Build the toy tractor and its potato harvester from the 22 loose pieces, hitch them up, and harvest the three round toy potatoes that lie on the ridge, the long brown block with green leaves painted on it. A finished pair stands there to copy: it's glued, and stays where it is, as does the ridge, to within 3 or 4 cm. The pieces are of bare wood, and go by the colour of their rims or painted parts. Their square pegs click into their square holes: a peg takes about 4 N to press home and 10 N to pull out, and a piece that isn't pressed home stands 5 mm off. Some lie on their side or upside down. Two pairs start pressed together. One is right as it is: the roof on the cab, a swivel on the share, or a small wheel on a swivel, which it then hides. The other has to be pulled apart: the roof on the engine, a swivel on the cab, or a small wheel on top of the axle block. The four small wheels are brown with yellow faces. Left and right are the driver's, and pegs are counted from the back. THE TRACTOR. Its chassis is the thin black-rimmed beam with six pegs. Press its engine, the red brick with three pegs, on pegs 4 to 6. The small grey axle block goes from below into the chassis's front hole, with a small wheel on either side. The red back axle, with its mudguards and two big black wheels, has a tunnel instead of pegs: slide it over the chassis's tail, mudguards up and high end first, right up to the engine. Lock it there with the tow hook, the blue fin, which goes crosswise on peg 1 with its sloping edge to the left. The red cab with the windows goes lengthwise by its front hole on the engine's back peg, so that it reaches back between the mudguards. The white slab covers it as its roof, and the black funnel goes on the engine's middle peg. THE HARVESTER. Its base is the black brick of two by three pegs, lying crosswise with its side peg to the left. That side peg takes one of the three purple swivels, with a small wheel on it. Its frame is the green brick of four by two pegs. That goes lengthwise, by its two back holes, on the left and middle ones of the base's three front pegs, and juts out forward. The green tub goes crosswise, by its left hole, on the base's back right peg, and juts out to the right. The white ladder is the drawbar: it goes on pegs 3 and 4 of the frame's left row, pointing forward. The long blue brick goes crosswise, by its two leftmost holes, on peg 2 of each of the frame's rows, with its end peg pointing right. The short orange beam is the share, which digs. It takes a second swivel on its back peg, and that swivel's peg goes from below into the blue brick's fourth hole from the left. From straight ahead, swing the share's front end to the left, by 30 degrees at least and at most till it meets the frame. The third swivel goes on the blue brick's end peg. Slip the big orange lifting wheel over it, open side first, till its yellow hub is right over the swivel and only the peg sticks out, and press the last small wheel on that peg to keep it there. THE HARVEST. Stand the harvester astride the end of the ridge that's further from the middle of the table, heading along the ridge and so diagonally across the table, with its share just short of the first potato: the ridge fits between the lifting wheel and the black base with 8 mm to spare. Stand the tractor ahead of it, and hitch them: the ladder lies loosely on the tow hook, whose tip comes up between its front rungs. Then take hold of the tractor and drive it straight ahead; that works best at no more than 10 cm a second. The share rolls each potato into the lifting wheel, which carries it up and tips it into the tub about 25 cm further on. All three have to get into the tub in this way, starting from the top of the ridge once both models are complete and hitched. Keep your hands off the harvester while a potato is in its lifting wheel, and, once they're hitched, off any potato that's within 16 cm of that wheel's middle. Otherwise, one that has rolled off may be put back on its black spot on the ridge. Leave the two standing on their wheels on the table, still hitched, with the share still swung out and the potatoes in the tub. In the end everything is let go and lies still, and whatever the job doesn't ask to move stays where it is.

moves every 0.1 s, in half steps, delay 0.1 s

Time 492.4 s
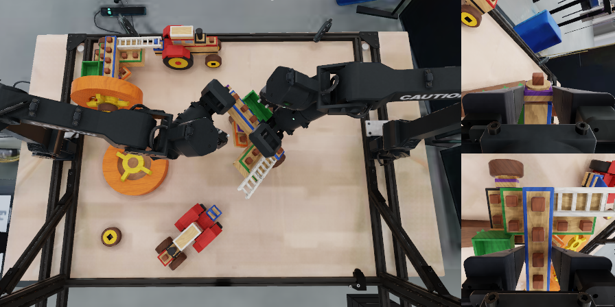C579 R514658290448584489444456429031 L494648313553541574550414512031

R494494505 L504502493504514509490
R495494503 L504504493498518506490
R495494503 L505502491493518502490
R496494505 L505504491489512495490
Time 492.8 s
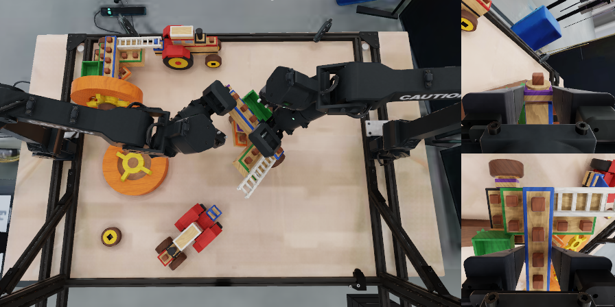C579 R514658290447584489444456429031 L494648313557543570555417506030

R496494505 L505504491486506492490
R496494505 L505504491495498494490
R496494505 L504502493502492499490
R496494505 L504504493504494501490
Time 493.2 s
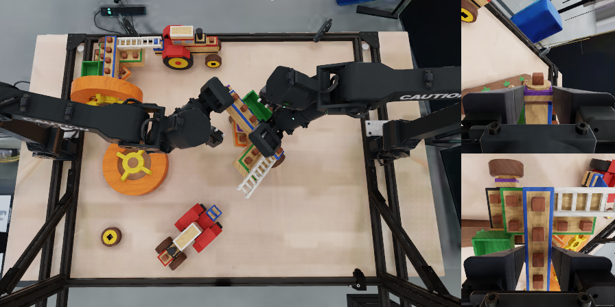C579 R514658290447584489444456429031 L494648313558543569552415509030

R495494503 L504504493
R495494503 L504504493
R494494505 L504504493
R496494505 L504502493
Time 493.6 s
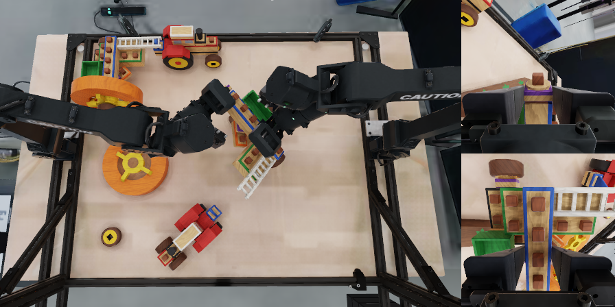C579 R514658290447584489445456429031 L494648313556542571552415509030

R495494503 L504504493
R496494505 L504504493
R496494505 L504504493
R495496503 L504504493
R498498501 L503502497
R500500500500500500490 L501502498
R500502500 L499500502500500500490
R501500498498498499490 L499500504
R502502499 L497498503500498500490
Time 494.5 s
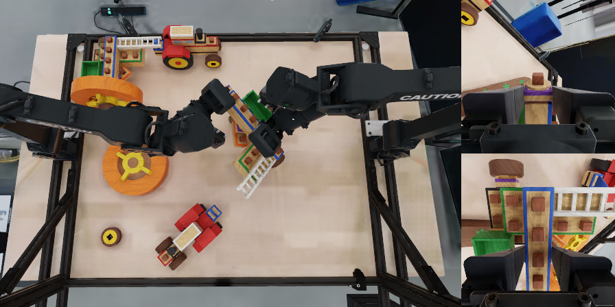C579 R514658290447584489444456429031 L494648313556543571552415510030

R503502497 L496498505
hold
hold
hold
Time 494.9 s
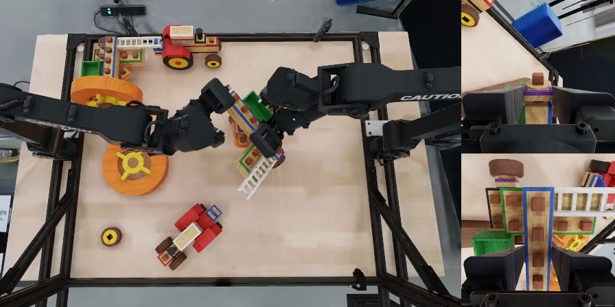C579 R514658290447584489445456429031 L494648313556543571553415510030

hold
L500498500
L497498503
hold
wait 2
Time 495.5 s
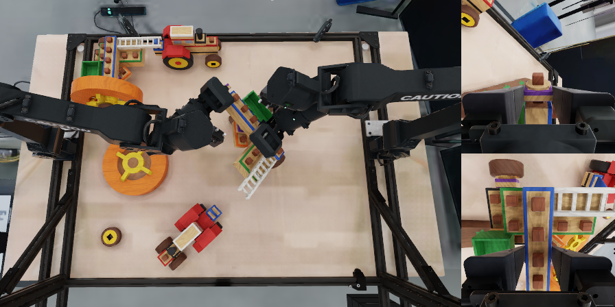C579 R514658290447584489445456429031 L494648313556543571552415510030

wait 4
R500498500 L504500495498502499490
R499498502 L506502493498506499490
R497498503 L507504492496508499490
R498498501 L505504491496506499490
R497496503 L507502492496506499490
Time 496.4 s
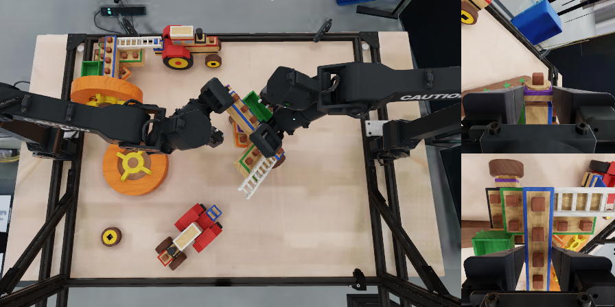C579 R514658290447584488445456429031 L494648313558543569552415509030

R497496503 L507504490496508499490
R497496503 L507506490496508501490
R497496503 L505506489498506501490
R494492507503502505490 L505502491497498497490
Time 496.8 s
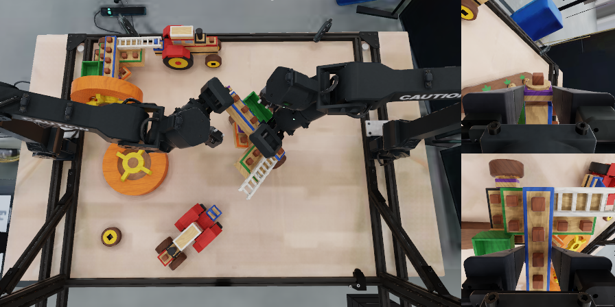C579 R515658290448585488445456429031 L495649312559545567553416510030

R491490508503504505490 L504502493496492493490
R492492506 L504502493496494493490
R491490508 L504502493501494498490
R491490510503502505490 L504502493504490501490
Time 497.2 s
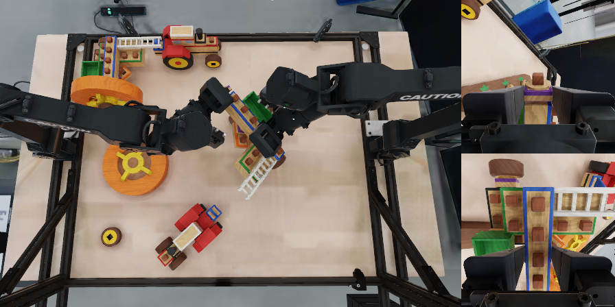C579 R514658290448584488444456430031 L494649313557543570549414513030

R491488508503502505490 L505502491509494505490
R494492507 L505504491510500509490
R494492507 L507504492507508510490
R494492507 L507502492505514512490
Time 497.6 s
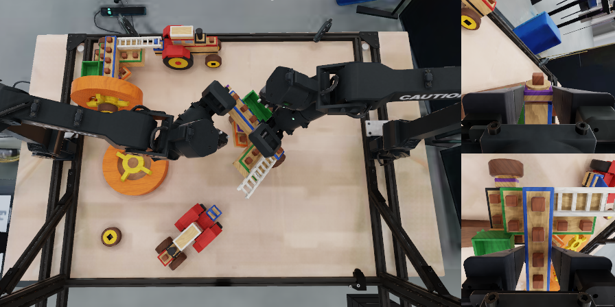C579 R514658290448585489444456429032 L494648313552540575552415510030

R494492505 L507504492498518508490
R494492505 L505504489491518502490
R494490505 L505506489487514494490
R494492505 L505504489486508490490
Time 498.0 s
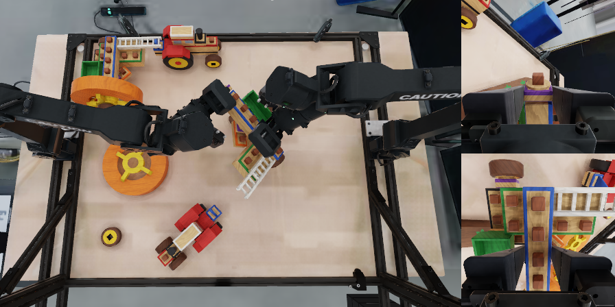C579 R514658290447584489444456429031 L494648313557543570555417507030

R494490507 L505506491495498494490
R496492505 L504504493502492501490
R496492505 L505504491504494501490
R496492507 L504506493
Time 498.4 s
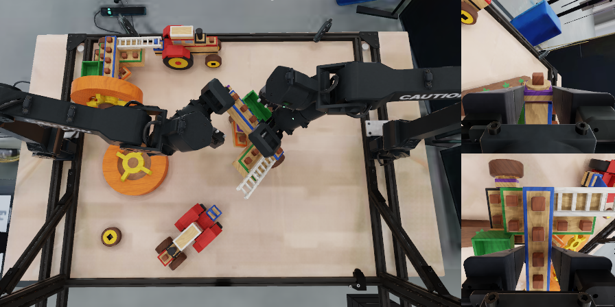C579 R514658290447584489444456430031 L494648313557542571552415509030

R496494505 L505506491
R494492507 L505504491
R494492507 L505506491
R494492507 L505504491
R494492505 L504506493
R494492507 L505506491
R497494503 L504504495
R499498502501500502490 L502502499
R500500500500500500490 L501500498499500502490
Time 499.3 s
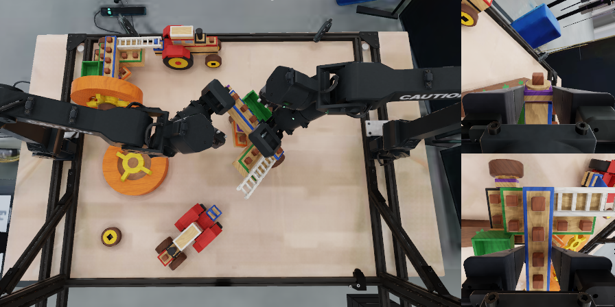C579 R514658290447584489445456429031 L494648313556542571552415509030

R500498500 L498500501
R501500498500498500490 L497500503
R503504497499498498490 L498500506500498500490
R502500499 L499498504
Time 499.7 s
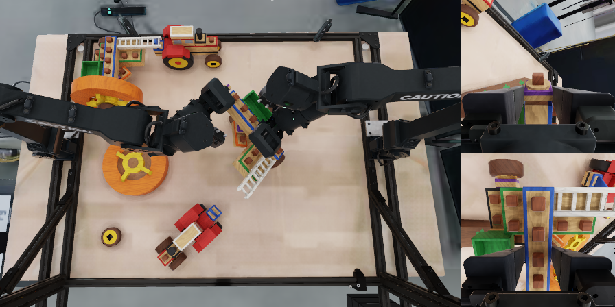C579 R514658290447584489445456429031 L494648313556543571552415510030

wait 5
L499498502
L497500503
L497500503
hold
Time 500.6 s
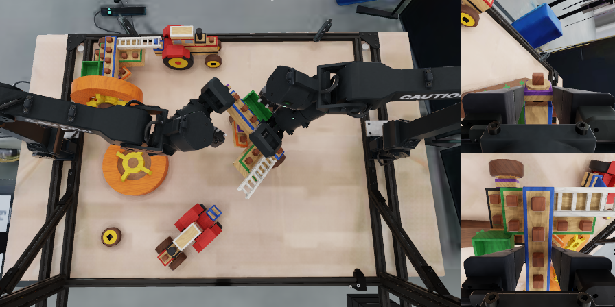C579 R514658290447584488445456429031 L494648313556543571552415510030

hold
hold
L499500502500500500516
L499500502500500500516
L500500500500500500514
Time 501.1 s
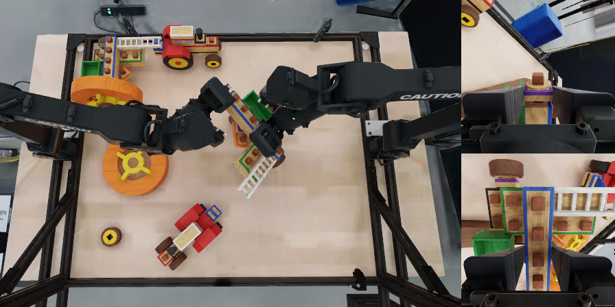C579 R514658290447584488445456429031 L494648314556543571552415510037

hold
hold
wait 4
L500498500494510498500
L502500499488522497500
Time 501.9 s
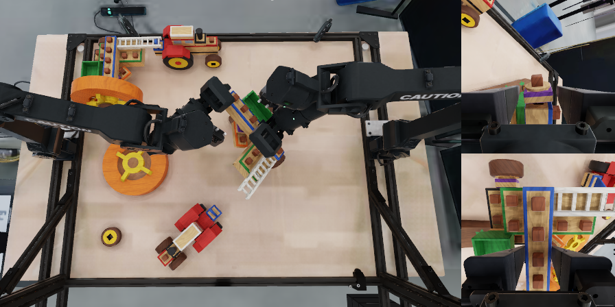C579 R514658290447584488445456429031 L494648314556543570552415510044

L502502499484530497500
L502500499484532497500
L500498500484532497500
L500500500482532497500
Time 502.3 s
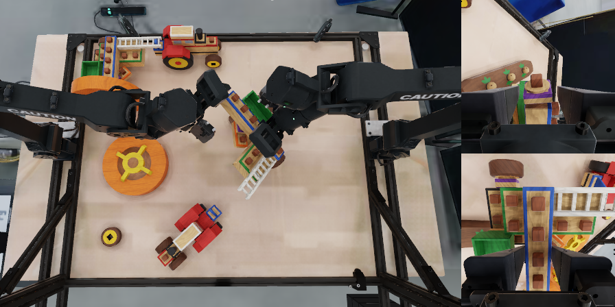C579 R514658290447584488445456429031 L494648313569549553552415510044

L500502500482532497500
L501502498482534497500
L501500498485532495500
L501500498484532497500
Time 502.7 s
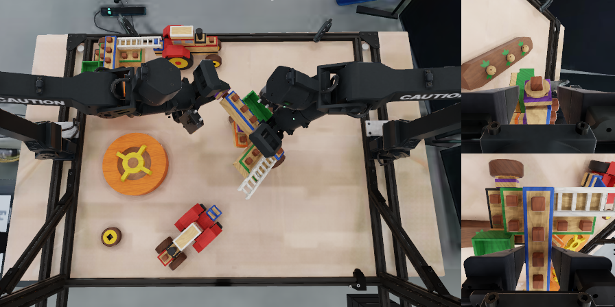C579 R514658290447584488445456429031 L494648313580553530552415510044

L501500498484530497500
L501500498484530497500
L500500500490518497500
L500500500498506499500
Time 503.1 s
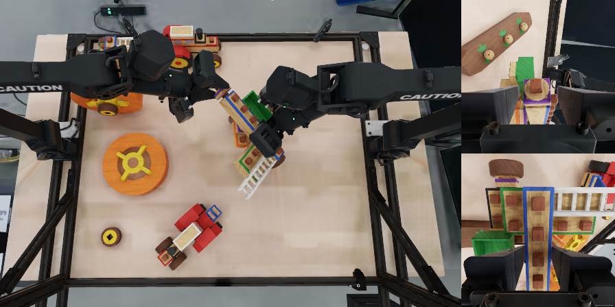C579 R514658290447584488445456429031 L494648313585553508552415510044

hold
hold
hold
hold
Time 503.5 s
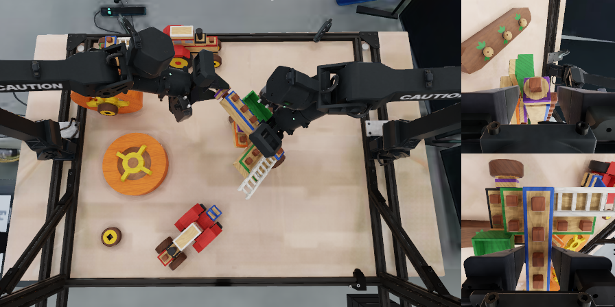C579 R514658290447584488445456429031 L494648313585553506552415509044

L500502500
L501504498
L500502500500500500460
L500502500500500500460
L500502500500500500467
L500502500500500500470
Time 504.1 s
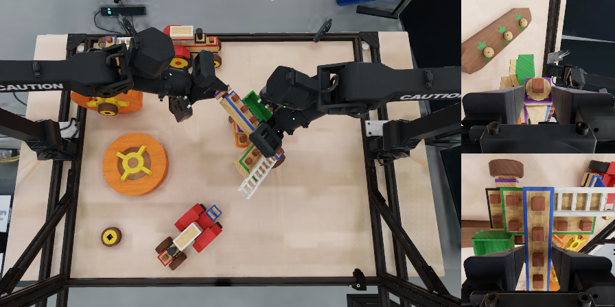C579 R514658290447584488445456429031 L494648313585553506552415509030

L500500500498500499470
L498502499500500500470
hold
hold
hold
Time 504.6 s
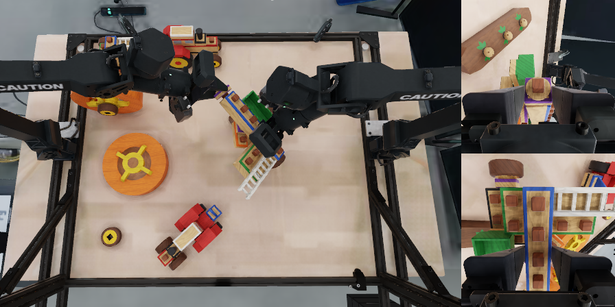C579 R514658290447584488445456429032 L494648313585552506552415509030

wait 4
R498498501 L503502497
R495496503501502502490 L504502493
R497496503 L505500491
R497496503 L506502493498502499490
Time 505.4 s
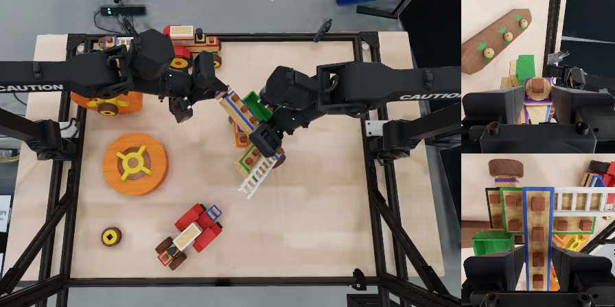C579 R514658290448584488445456429032 L494648313585553507552415509030

R497496503 L507504492
R497496503 L507504490
R498496501 L505502491
R497496503 L504500493
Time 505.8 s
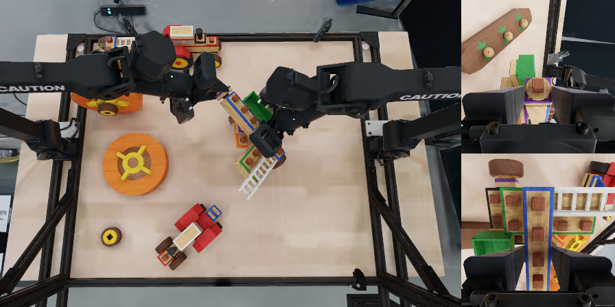C579 R514658290448585488444456430032 L495649312585553507552415509030

R497496503 L502500494
R495494503 L502500494
R495496503 L502500494
R495496503 L504500495
R497494503 L502502494
R497496503 L502500494
R497496503 L502500494
R497496503 L502500494498502501490
R497496503 L502502492
R495496503 L502500492499500504490
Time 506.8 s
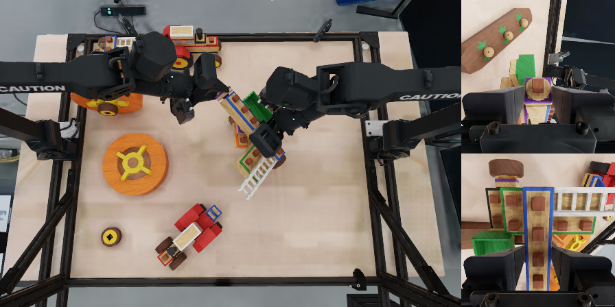C579 R514658290448585488444456430031 L495649312585553507552415510030

R495496503 L502502492
R497494503 L502500492497500503490
R497494503 L502500492
R497496503 L502500492
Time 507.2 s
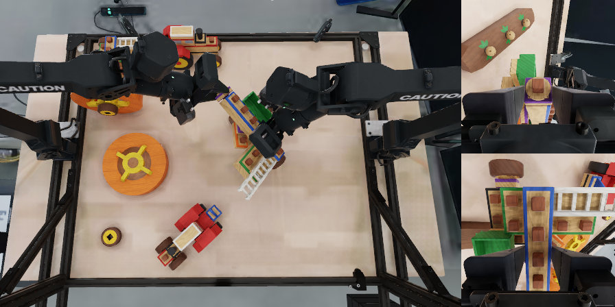C579 R514658289448584488445456430031 L495649312583555508554416511030

R499496504 L504502493
R497498503 L502502494
R497498503 L502502494
R497496503 L504502495
R497496503 L502500494
R497496503 L502502494
R497498503 L504502495
R497498503 L502502494
R497496503 L502502494
R497496503 L502504494499500502490
R497498503 L502500492
R497498503 L502502492502500501490
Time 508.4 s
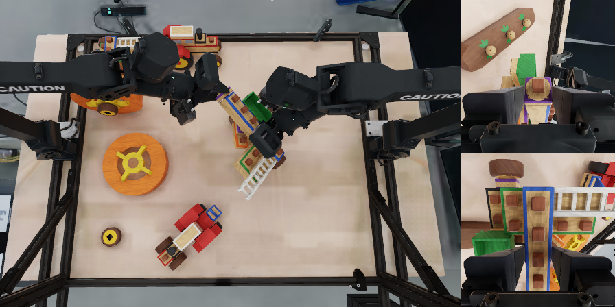C579 R514658289448584488445456429031 L495649311583555508554417511030

R496498505 L502502494
R498496506 L502502494
R499496504 L502502494
R497496503 L502502494
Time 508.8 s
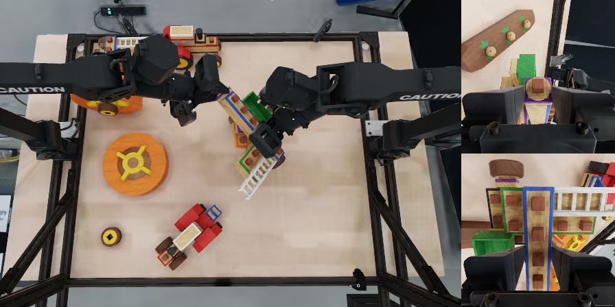C579 R514658290448584488445456429031 L495649311583555510554417511030

R497496503 L502500494
R497496503 L502500494
R497496503 L502500494
R497498503 L502502494
R496496505 L502502494
R496496505 L502502494
R499498502 L501500496
R500500500 L498498499500500500490
R500500500500500500490 L498498501
R502502499 L497498503
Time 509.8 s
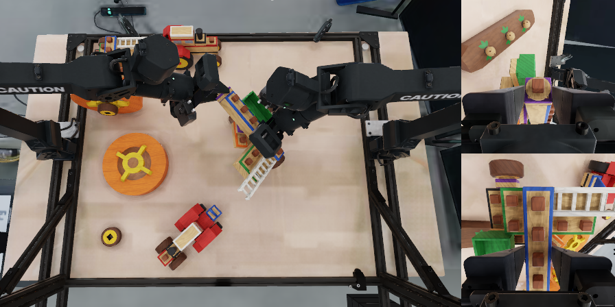C579 R514658290447584488445456429031 L495648311583555510554416511030

R503504497499498498490 L496498505501500498490
R505506497 L496498507502498501490
R504504499 L498498506
R504504499 L499496502
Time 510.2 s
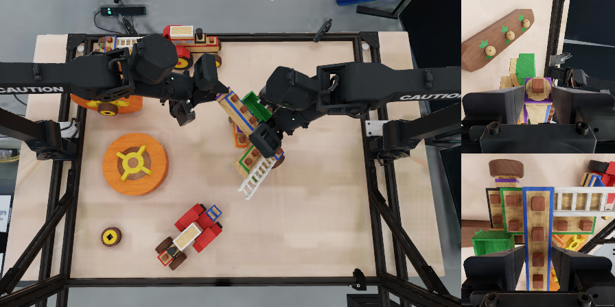C579 R514658290447584488446455429032 L494648311583555509554417511030

R504504499
R502504499
R502504499
R504504499
R502504499
R502504499
R502504499 L503502497500500500522
R504504499 L509504492498500499522
R504504499 L506504493500500500519
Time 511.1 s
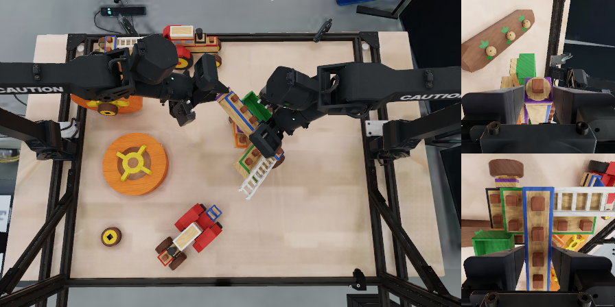C579 R514658290447584488445456429032 L495648311583555510554417510039

L503500497
L470476495
L440452491
L426426482
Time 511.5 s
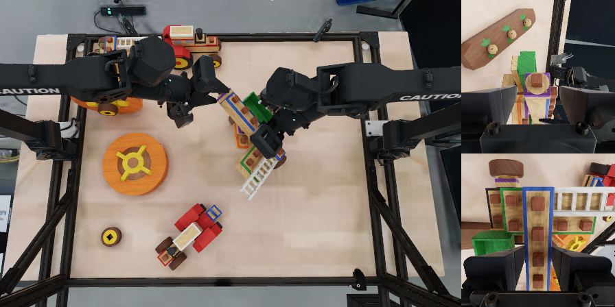C579 R515658289448585488445456429032 L491646310583555510554417511050

L426412476
L424404476
L420410474
L422424475
